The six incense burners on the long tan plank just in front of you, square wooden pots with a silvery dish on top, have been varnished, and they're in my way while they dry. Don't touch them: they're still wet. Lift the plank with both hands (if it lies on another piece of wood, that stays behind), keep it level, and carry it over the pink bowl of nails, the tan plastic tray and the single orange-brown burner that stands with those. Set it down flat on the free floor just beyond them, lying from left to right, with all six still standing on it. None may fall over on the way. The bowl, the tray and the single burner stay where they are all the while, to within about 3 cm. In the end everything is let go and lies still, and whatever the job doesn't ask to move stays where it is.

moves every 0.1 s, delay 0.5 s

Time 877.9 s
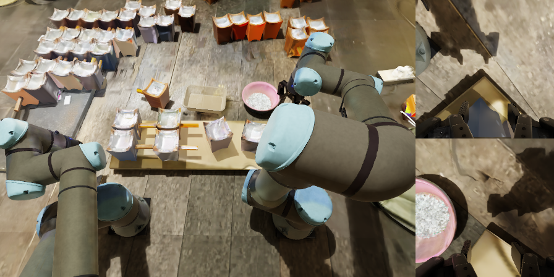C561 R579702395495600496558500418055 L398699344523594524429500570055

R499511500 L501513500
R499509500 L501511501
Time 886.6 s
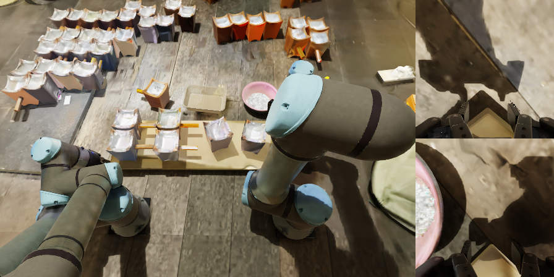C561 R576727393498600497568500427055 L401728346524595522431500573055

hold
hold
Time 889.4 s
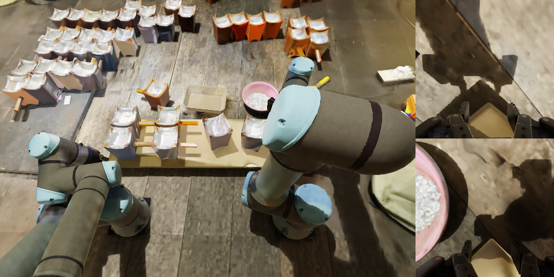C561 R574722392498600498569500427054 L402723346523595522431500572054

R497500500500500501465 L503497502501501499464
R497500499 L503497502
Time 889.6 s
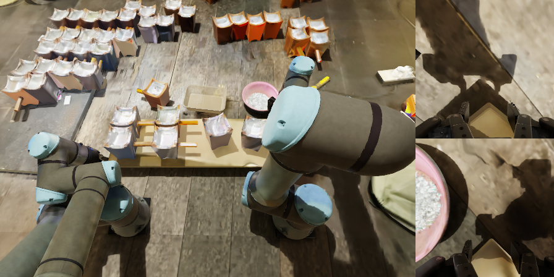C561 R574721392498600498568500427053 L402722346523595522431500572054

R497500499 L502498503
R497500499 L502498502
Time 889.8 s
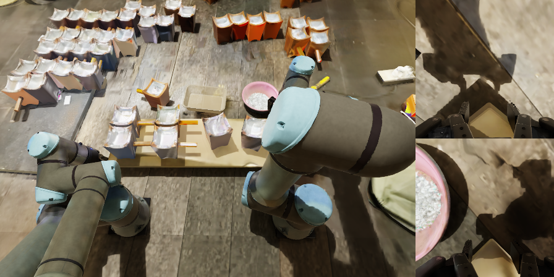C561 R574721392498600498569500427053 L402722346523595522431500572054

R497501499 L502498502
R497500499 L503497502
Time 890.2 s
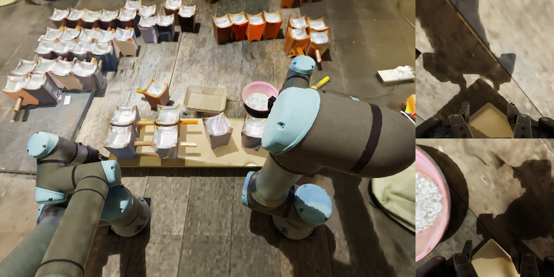C561 R574721393498600498568500427053 L402722346523595522431500573054

R497501499 L503497502
R497501499 L503498502
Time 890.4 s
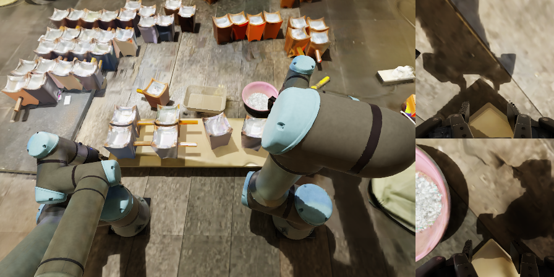C561 R574721393498600498568500427053 L402722346523595522431500573054

R497501499 L503498502
R497501499 L502498503
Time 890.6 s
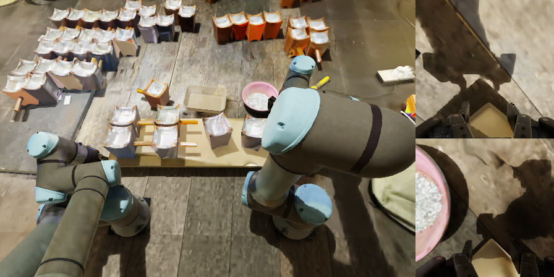C561 R574721393498600498568500427053 L402722346523595522431500573054

R497501499 L502498502
R497501499 L502498502
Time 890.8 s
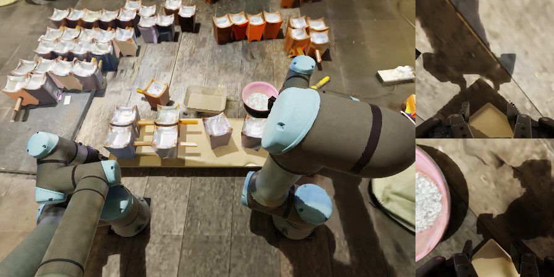C561 R574721393498600498568500427053 L402722346523595522431500573054

R497501499 L503497502
R497501499 L503497502
R497501499 L503497502
R497501498 L502497502
R497501498 L502498502
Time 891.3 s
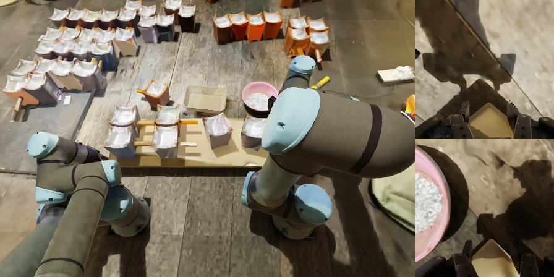C561 R574721393498600498568500427053 L402722346523595522431500573053

R497501498 L502498502
R497500499 L503498503
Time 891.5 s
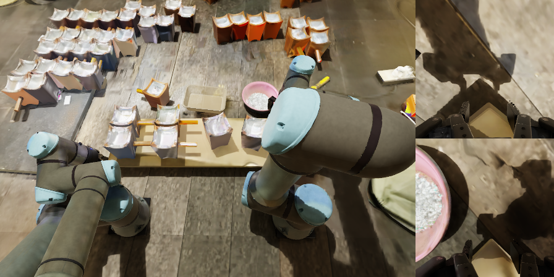C561 R574721393498600498568500427053 L402722346523595522431500573053

R497500499 L503498502
R497500499 L503498502
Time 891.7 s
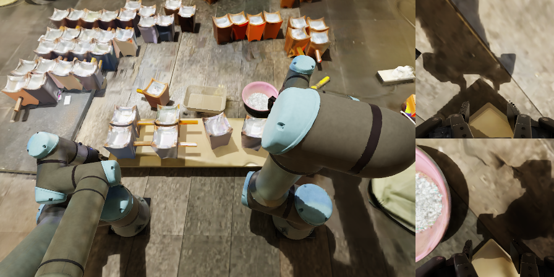C561 R574721393498600498568500427053 L402722346523595522431500573053

R497501498 L503498502
R497501498 L503498502
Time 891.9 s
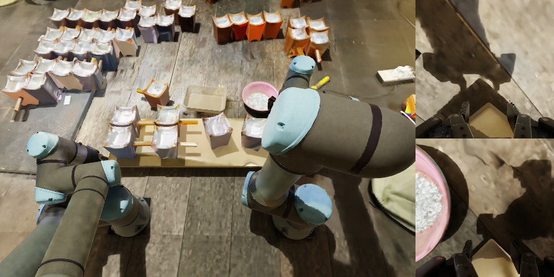C561 R574721393498600498568500427053 L402722346523595522431500573053

R497498499 L503495502
R497495499 L503492502
R497489499 L503486502
R497485500 L503482503
R497478501 L503475505
R497473503 L503470506
R497467505 L503464509
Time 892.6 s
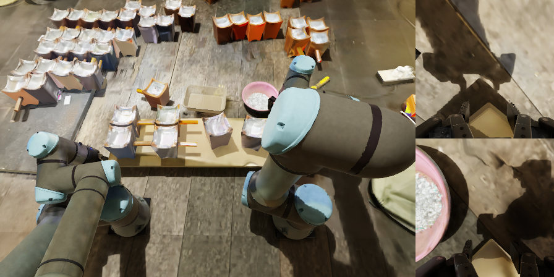C561 R575720393498600498568500427053 L402721346523595522431500573053

R497465507 L503462511
R497465510 L503462514
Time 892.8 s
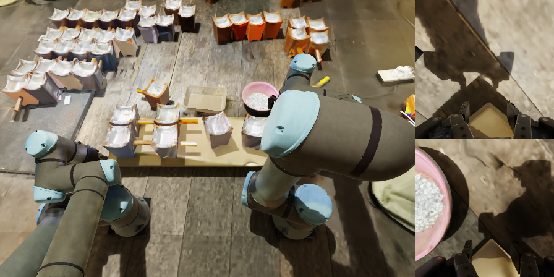C561 R575718393498600498568500427052 L402719346523595522431500573053

R497466512 L503463516
R497471514 L503468518
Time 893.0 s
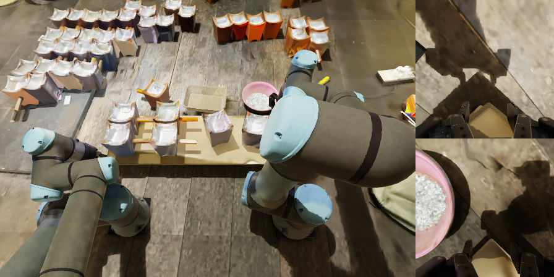C561 R575714393498600498568500427052 L402715347523595522431500573053

R497475515 L503473518
R497485515 L503482518
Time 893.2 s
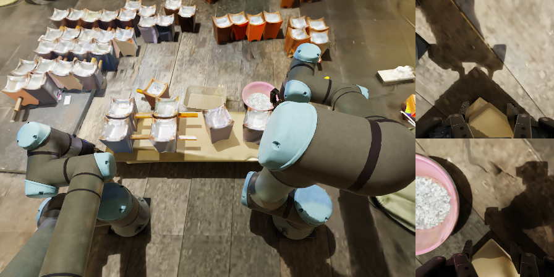C561 R575708394498600498568500427052 L402709348523595522431500573053

R497491514 L503488517
R497495514 L503492518
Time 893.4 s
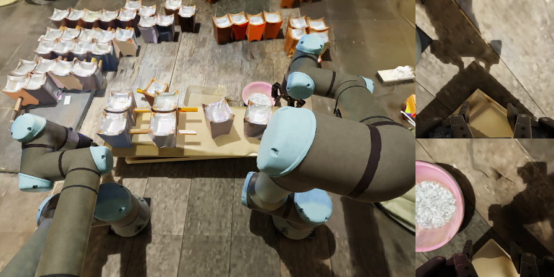C561 R575702396498600498568500427052 L403703350523595522431500573053

R497495513 L503493517
R497498514 L503494518
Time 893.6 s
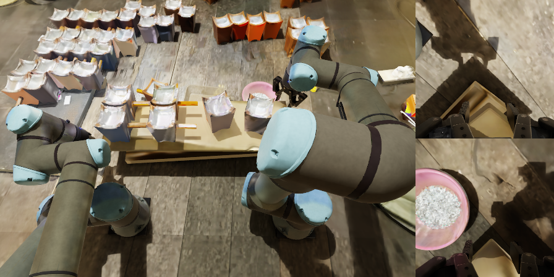C561 R575698398498600498568500427052 L403699352523595522431500573053

R497500514 L503496518
R497501516 L503497519
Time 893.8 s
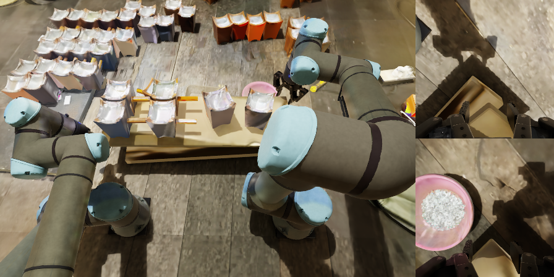C561 R576694402498600498568500427052 L403695356523595522431500573053

R497500516 L503497519
R497500516 L503497519
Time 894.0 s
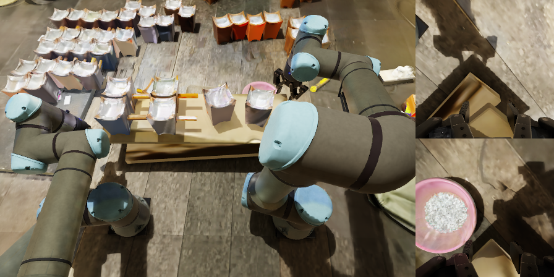C561 R576693404498600498568500427052 L403694358523595522431500573053

R497500516 L503497519
R497500516 L503497519
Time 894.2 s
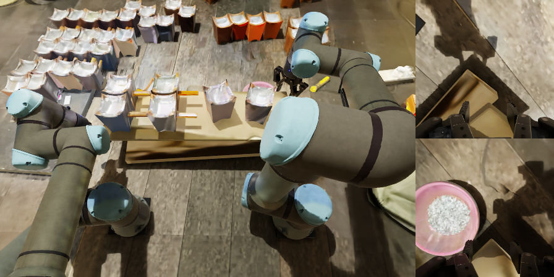C561 R576692407498600498568500427052 L403693361523595522431500573053

R497501515 L503498518
R497501515499501501490 L503497518
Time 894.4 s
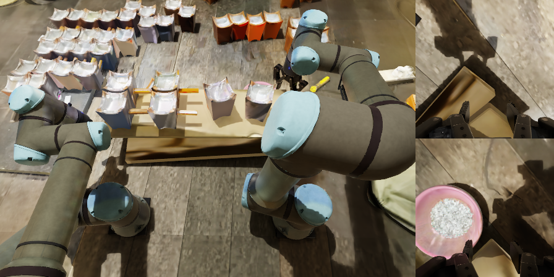C561 R576693409498600498568500427052 L404693364523595522431500573053

R497501515 L503498519
R497500516 L504497520
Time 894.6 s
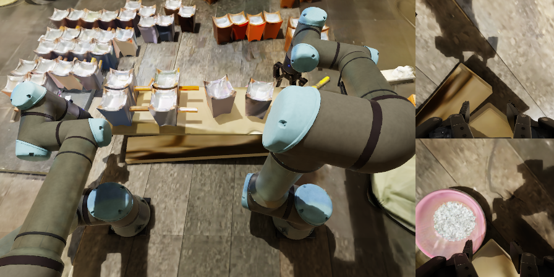C561 R577692412498600498568500427052 L404693367523595522431500573053

R497500515500499500467 L504497520500501500490
R497500515500499501467 L504497519
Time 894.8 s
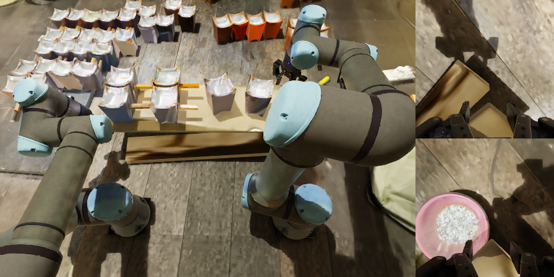C561 R577692415498600498568500427052 L404693370523595522431500573053

R497500515500500501467 L504497520
R497500515 L504497519
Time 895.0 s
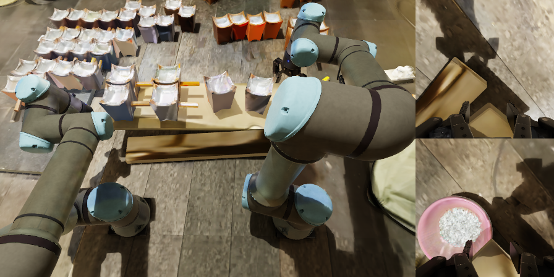C561 R577693418498600498568500426051 L404693373523595522431500573053

R497501514 L504497519
R496501514 L503497518
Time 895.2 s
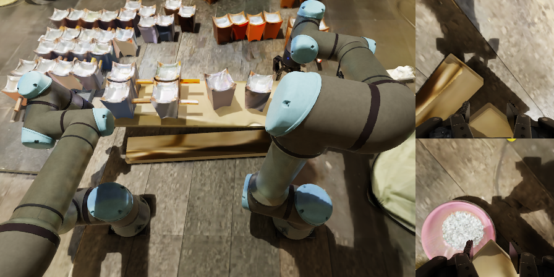C561 R578693421498600498567500426051 L405693376523595522431500573053

R496501515 L504497519
R496500516 L504497519
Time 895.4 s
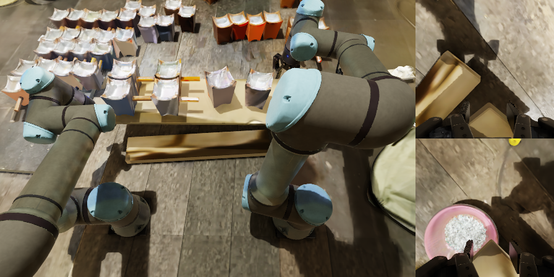C561 R578692424498600498568499426050 L405693379522595521431500573053

R497501516 L504497520
R496501515 L504497520
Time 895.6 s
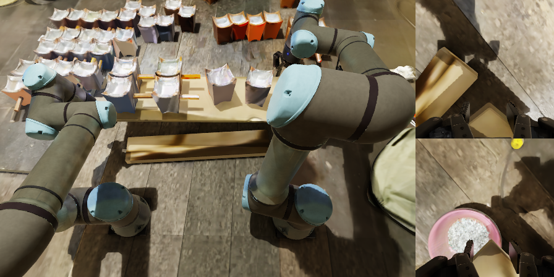C561 R578692427498600498567500426050 L405693382523595521431500573053

R496501515 L504497520
R496500515 L504497520501501499490
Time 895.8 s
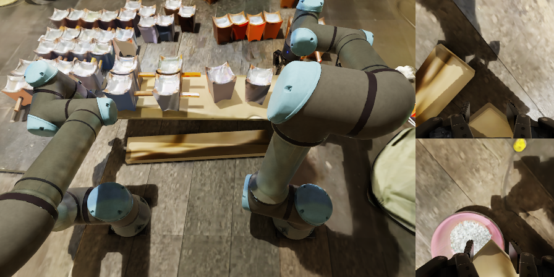C561 R579693429498600498567500426050 L405693385523595521431500573053

R496501514 L504497518
R496501514 L504497519
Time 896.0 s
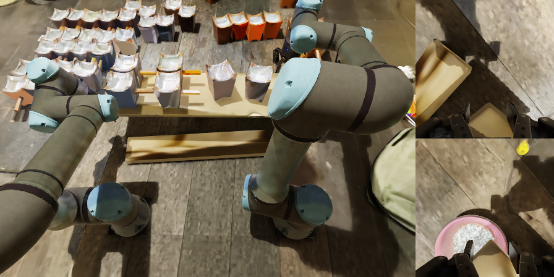C561 R579692432498600498567500426050 L406693388523595521431500573053

R497501515 L504497518
R497500516 L504497520
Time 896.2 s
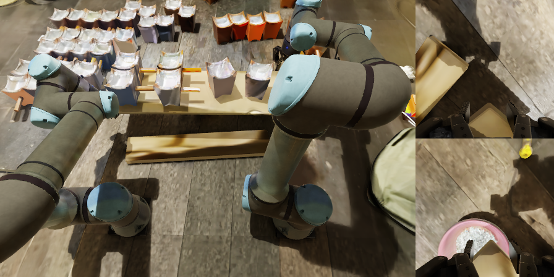C561 R579693435498600498567500426050 L406693391523595521431500573052

R497500516 L504497519
R497500516 L504498520
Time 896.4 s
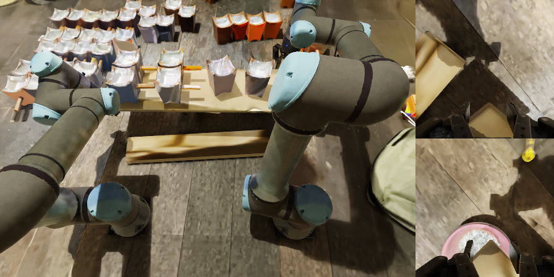C561 R579693438498600498567500426050 L406693394523595521432500573052

R497500516 L504497520
R497501516 L504497520
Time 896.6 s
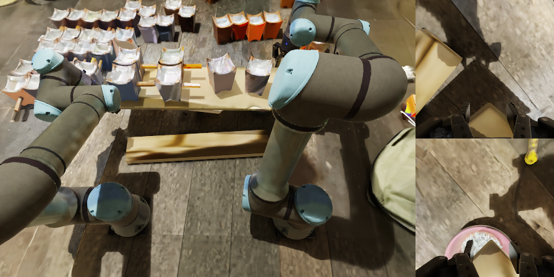C561 R580693440498600498567500426049 L406693397523595521432500573052

R497501515 L504497518
R496501515 L504498518
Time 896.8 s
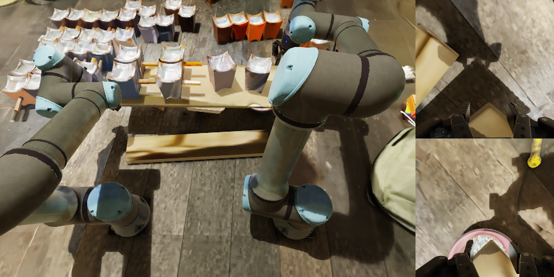C561 R580693443498600498567500426049 L406693400523595521432500573052

R496500515 L504498519
R496500516 L504498520501501499490
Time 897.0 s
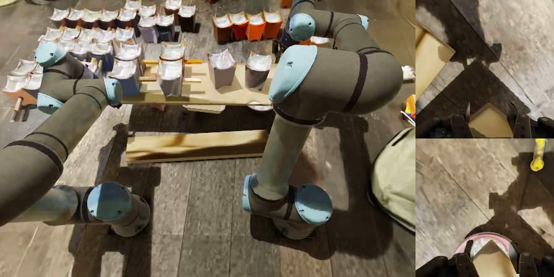C561 R580693446498600498567500426049 L407693403523595521432500573052

R497500515 L504497520
R496501515 L504497519
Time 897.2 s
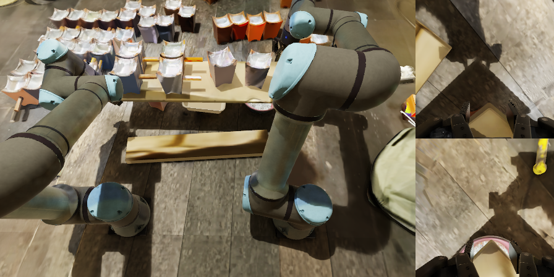C561 R581693449498600498567500426049 L407693406523595521432500573052

R497501516 L505497520
R496501516 L505498519
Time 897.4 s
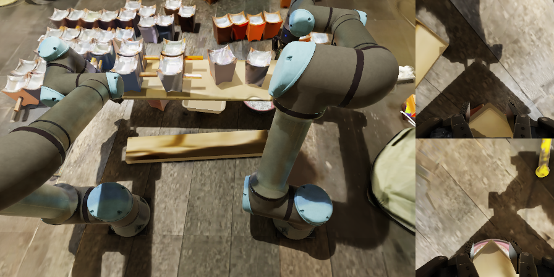C561 R581693452498600498567500426049 L407693408523595521432500573052

R497500515 L505497519
R496500514 L504497518
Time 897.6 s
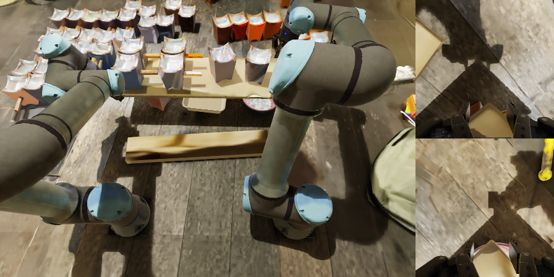C561 R581693455498600498567500426049 L408693412523595521432500573052

R496500515500501501490 L504497519
R496501516 L504498519
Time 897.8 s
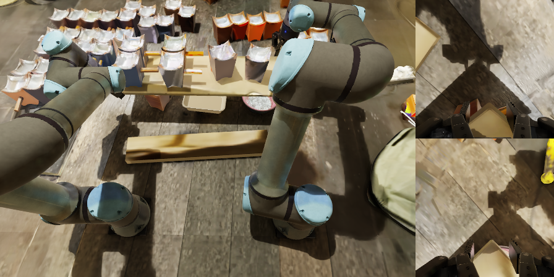C561 R581693457498600498567500426049 L408693415523595521432500573052

R496501516 L504498520
R496501516499499501470 L505497520
